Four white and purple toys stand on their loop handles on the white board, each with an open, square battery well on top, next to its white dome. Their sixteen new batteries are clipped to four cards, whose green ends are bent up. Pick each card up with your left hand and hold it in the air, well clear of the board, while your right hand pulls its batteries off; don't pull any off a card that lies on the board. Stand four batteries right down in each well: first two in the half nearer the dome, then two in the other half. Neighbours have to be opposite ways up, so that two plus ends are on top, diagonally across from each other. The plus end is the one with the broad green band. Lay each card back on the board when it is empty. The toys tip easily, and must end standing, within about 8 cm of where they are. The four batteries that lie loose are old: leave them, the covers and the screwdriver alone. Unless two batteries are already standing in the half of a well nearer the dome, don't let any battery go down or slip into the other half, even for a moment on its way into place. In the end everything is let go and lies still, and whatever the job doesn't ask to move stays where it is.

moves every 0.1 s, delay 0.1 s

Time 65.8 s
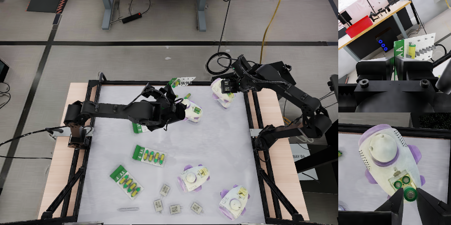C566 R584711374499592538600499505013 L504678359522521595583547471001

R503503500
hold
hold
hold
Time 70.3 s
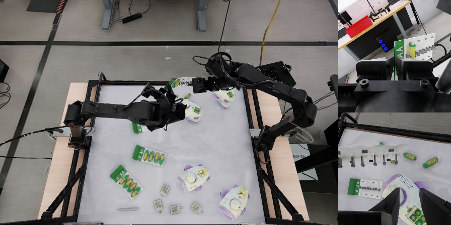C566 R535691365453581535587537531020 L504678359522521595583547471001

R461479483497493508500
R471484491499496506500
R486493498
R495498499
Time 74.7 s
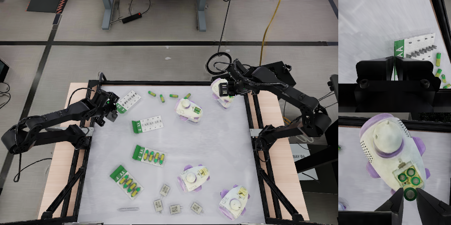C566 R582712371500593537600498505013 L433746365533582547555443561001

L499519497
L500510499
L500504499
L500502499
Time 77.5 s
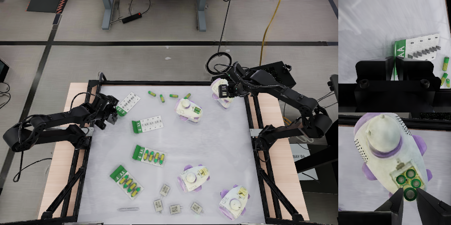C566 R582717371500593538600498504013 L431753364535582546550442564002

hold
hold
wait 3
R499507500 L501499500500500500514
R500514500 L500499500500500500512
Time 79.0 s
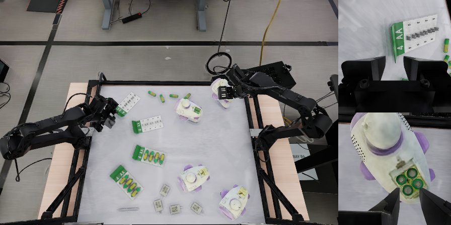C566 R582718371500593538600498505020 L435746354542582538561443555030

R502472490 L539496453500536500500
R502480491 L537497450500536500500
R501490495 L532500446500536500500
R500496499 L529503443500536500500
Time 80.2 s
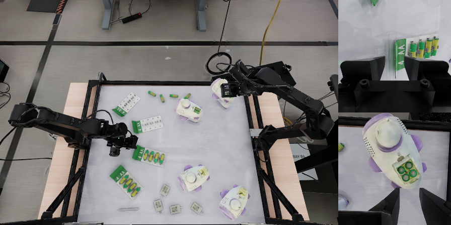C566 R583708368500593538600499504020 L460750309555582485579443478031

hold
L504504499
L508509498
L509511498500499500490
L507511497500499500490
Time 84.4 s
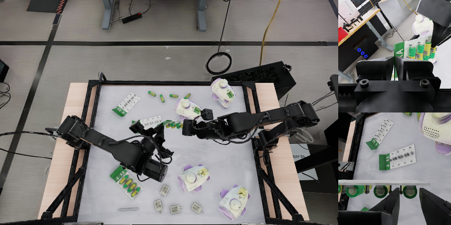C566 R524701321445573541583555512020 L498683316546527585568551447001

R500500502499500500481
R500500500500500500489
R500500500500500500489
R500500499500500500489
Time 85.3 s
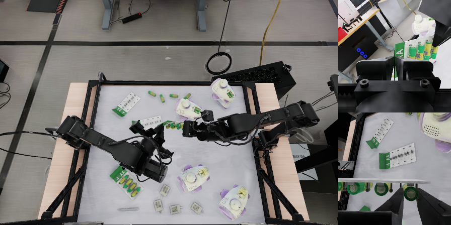C566 R524701318445573541583555513013 L498683316546527584568551447001

R505504455506481484490
R509505452508475480490
R512506453509473478490
R516506456509473478490
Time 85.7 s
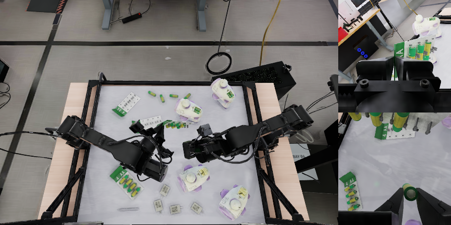C566 R526702301453582533586534539013 L498683316546527585568551447001

R519507458509473478490
R520509463508475480490
R520511468507477482490
R515513479505483487490
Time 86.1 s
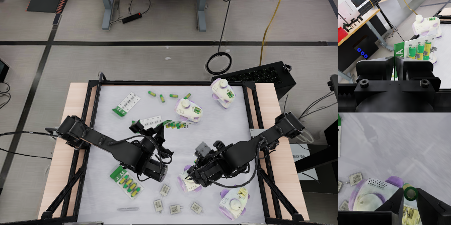C566 R532705285468591528571504570013 L498683316546527585568551447001

R510514488503489492490
R505509495501495496490
R502504498
hold
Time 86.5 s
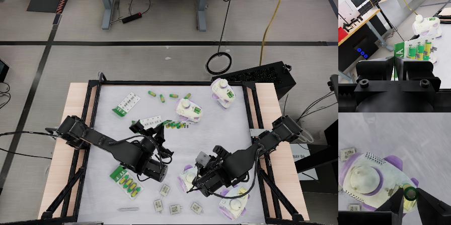C566 R536709280474593527561494579013 L498683316546527585568551447001

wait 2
R500501498
R500502497
R500503497499500500490
R500503497
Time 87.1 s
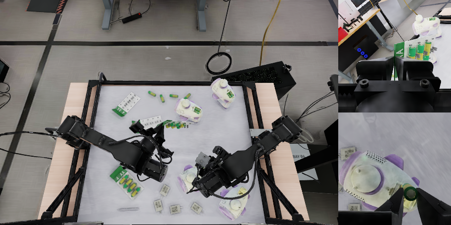C566 R536710279474593527561494579013 L498683316546527585568551447001

R501503497498500501490
R501503498
R500504498
R500505498
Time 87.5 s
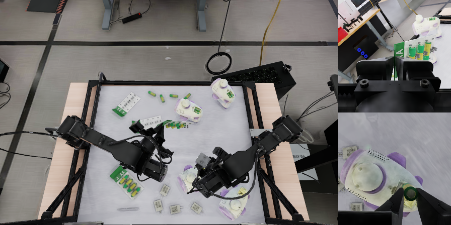C566 R536711278473593525561496579013 L498683316546527585568551447001

R500504498499501500490
R501505499
R501505499
R501505499
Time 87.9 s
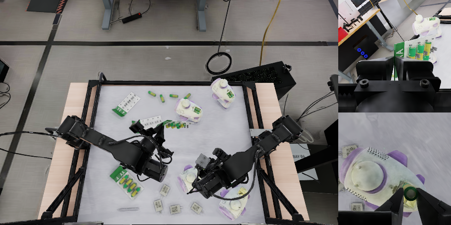C566 R536713278474593525562497579013 L498683316546527585568551447001

R500504499
R500505500
R500504500
R501504500
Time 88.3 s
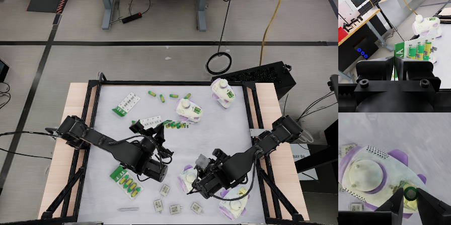C566 R536714278474593525562497579013 L498683316546527585568551447001

R501505500
R501505499
R501505499
R500504500
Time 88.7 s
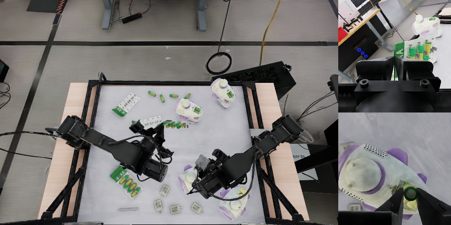C566 R536716278474593525562497579013 L498683316546527585568551447001

R500504500
R500502500
R500501500
hold
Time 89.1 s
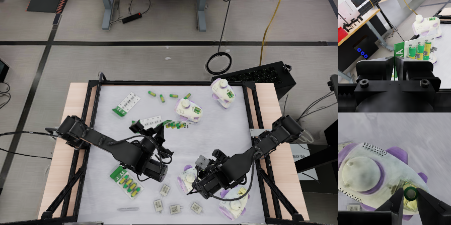C566 R536717278474593525562497579013 L498683316546527585568551447001

hold
R501508499
R501514499
R500513499
R500509500
R500504500500500500514
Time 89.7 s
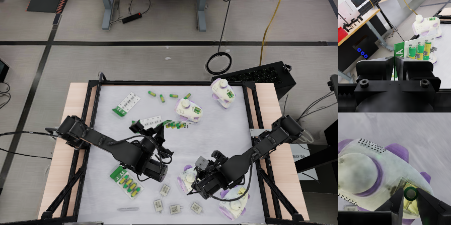C566 R536721278474593525562497579013 L498683316546527585568551447001

R500501500500500500507
R500500499500499500505
hold
hold
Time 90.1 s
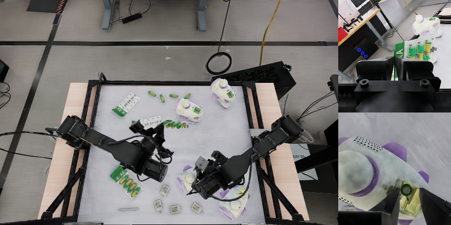C566 R536722278474593525562497579020 L498683316546527585568551447001

hold
R500490500
R500479501
R489467509498509507500
R479461518496518513500
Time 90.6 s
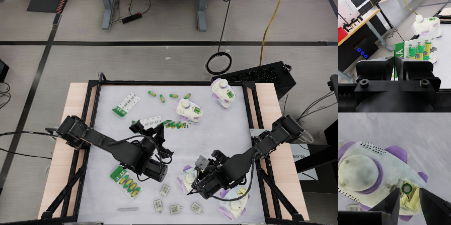C566 R536717278473593524563498578020 L498683316546527585568551447001

R470463528494526519500
R468468534493528521500
R469473540492530523500
R471474542491529524500
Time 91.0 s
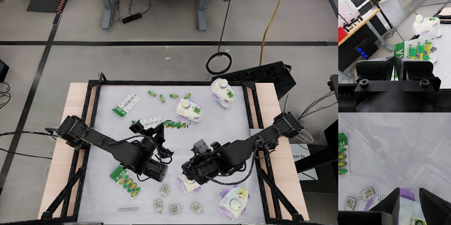C566 R525703290459586530583522551020 L498683316546527585568551447001

R475477544492527522500
R479480544493524519500
R486486535496516513500
R491491527498509508500
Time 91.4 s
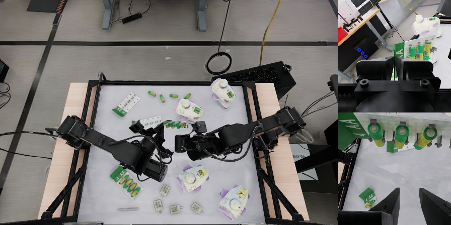C566 R516695307447575539585551517020 L498683316546527585568551447001

R496496512499503503500
R499499504
hold
hold
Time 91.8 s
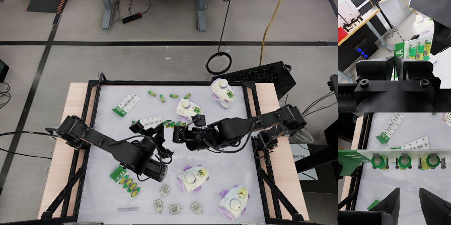C566 R515693312446573541583555512020 L498683316546527585568551447001

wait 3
R497499504
R494499509
R494499513
R495499514
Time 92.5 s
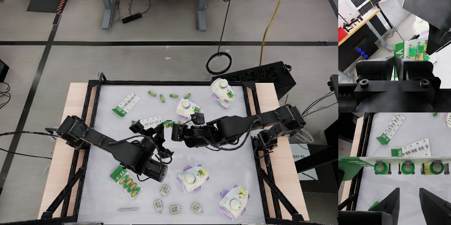C566 R513693314446573541583555511020 L498683316546527585568551447001

R497499512
R498499510
R499500507
R500500506
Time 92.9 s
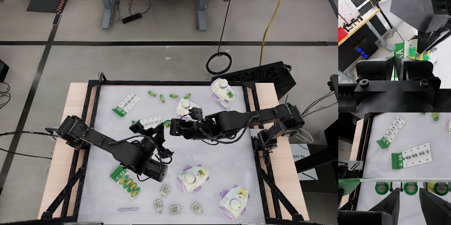C566 R512693319446574541583555511020 L498683316546527585568551447001

R500500503500500500481
R500500501500500500481
R500500500500500500489
R500501500500500500489
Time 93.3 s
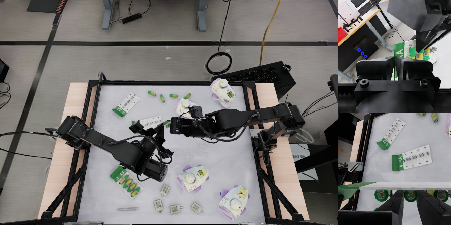C566 R512693320446574541583555511013 L498683316546527585568551447001

R500500500500500500489
R501501497
R501501495
R507502487500499500490
R512504479500498499490
R525510465502491493490
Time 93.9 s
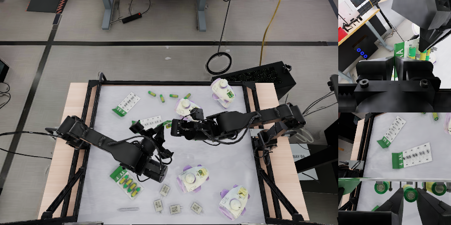C566 R514693316445573540583555513013 L498683316546527585568551447001

R535515457504484487490
R541519450506477482490
R542521448507474480490
R543522449508471478490
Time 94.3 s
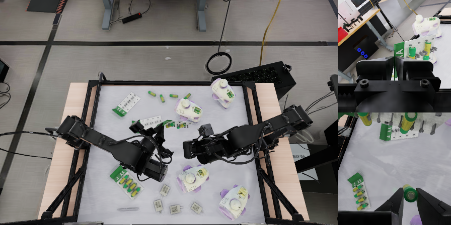C566 R527698298451581532586538535013 L498683316546527585568551447001

R542522451509469477490
R532523456510471479490
R522523460510473481490
R502520473506483488490
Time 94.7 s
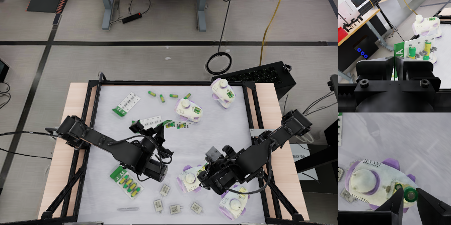C566 R541707279466591525570507571013 L498683316546527585568551447001

R488516485503491494490
R488508495501498498490
R496503499
hold
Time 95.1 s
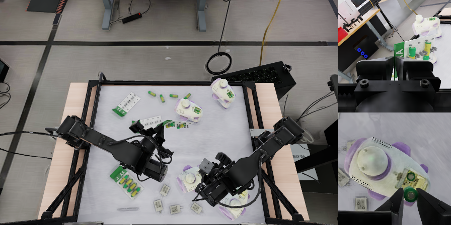C566 R538712274471593525561498579013 L498683316546527585568551447001

hold
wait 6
R499501500499499499490
R497501500
R497503499
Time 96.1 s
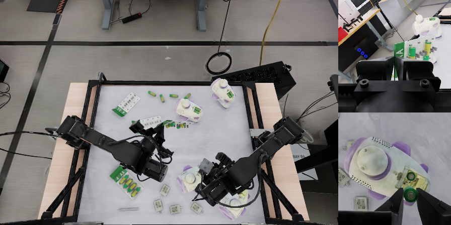C566 R538712274472593524561498579013 L498683316546527585568551447001

R498503499499500499490
R499504499
R499503500
R499504500
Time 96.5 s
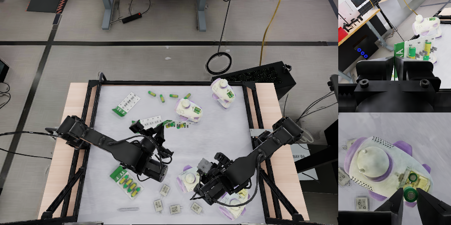C566 R537714274473593523562498579013 L498683316546527585568551447001

R499504500
R500504500
R500504500
R500505501
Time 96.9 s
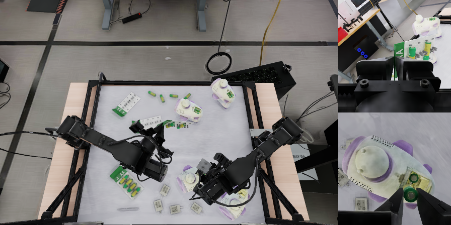C566 R537715273473593523562498579013 L498683316546527585568551447001

R500504501
R500504501
R500504500
R500503500
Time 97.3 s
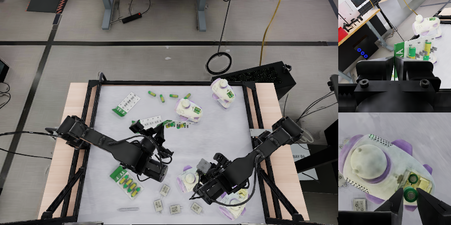C566 R537717274473593523562498579013 L498683316546527585568551447001

hold
hold
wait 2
R500507499
R500513500
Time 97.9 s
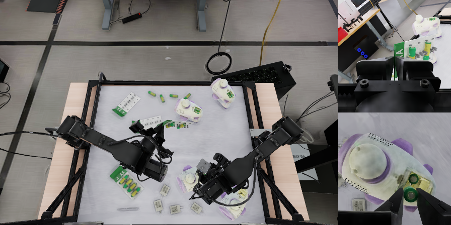C566 R537718274473594523561498579013 L498683316546527585568551447001

R500512500
R500508500
R500504500500500499514
R500501500500500500507
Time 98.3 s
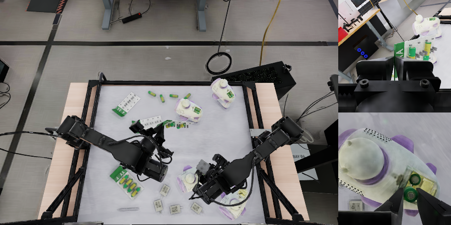C566 R537722274473594523561498579013 L498683316546527585568551447001

R500500499500500500505
hold
hold
hold
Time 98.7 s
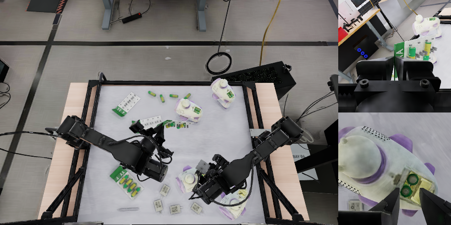C566 R537722274474594523561498579020 L498683316546527585568551447001

R499489500
R499479501
R487466511498509507500
R476460520496518513500
R466461532493526519500
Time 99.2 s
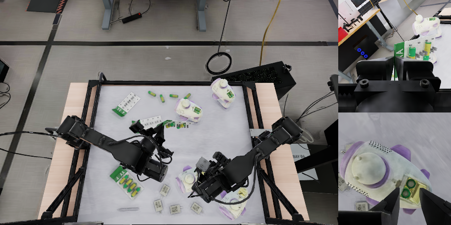C566 R534713276470592524567502575020 L498683316546527585568551447001

R464466540493529522500
R464470546492530523500
R465471548492531524500
R470474548492528521500
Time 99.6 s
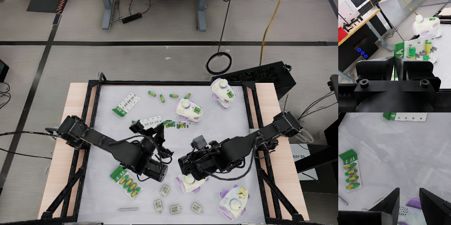C566 R521699293454583531585532541020 L498683316546527585568551447001

R475476547494524519500
R482481535496516513500
R487487525498509508500
R494494512499503503500
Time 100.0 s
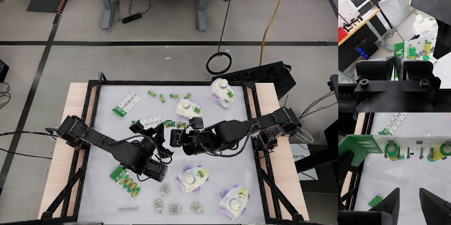C566 R512692308446574540584553514020 L498683316546527585568551447001

R498499504
hold
hold
hold
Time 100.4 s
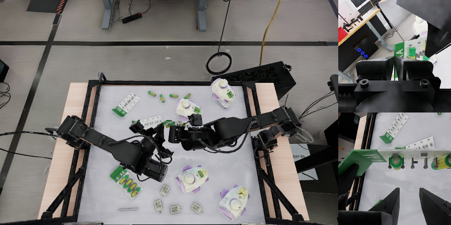C566 R511691311446573541583555512020 L498683316546527585568551447001

R495498502
R490495505
R489496511
R491496515499500500500
R495498514
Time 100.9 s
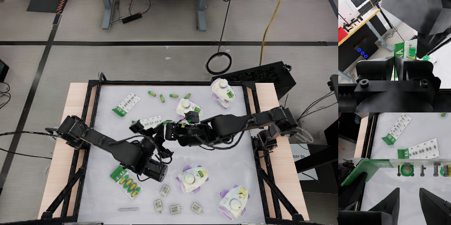C566 R508689314446573541583555512020 L498683316546527585568551447001

R498499511
R499500508
R499499507
R500500503500500500480
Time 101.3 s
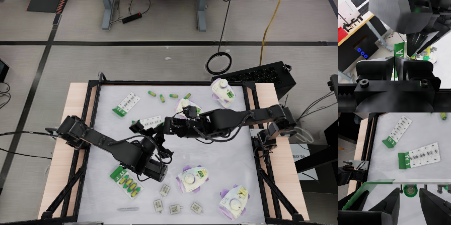C566 R507689318446574540583555511020 L498683316546527585568551447001

R500500501500500500480
R500500500500501500489
R500500500500500500489
R500500500500500500489
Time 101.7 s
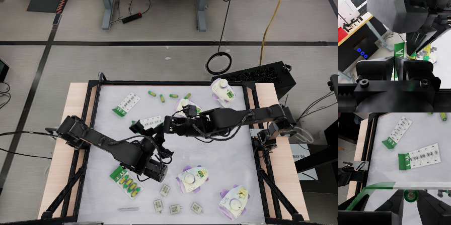C566 R507689319446574540583555511013 L498683316546527585568551447001

R501500498
R501500496
R504503487500499499490
R506506478501498499490
R516515465503490492490
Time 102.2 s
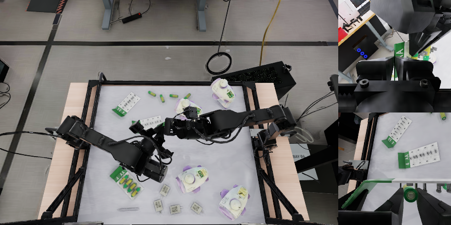C566 R507689317446574540583555512013 L498683316546527584568551447001

R524521459505483486490
R533524455507477481490
R537526454508473480490
R541527456508471479490
